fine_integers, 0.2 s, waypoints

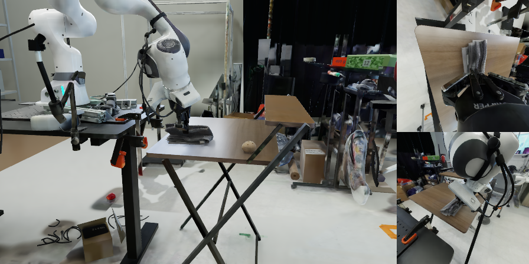R 552 -142 59, 1 52 -86, 0 86 52, 9. Camera 818 -1180 328, -20 95 -25, 98 21 0
55249,-14242,5916,17,30180,8423,884

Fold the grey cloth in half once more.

55232,-14228,5704,31,30232,8402,0
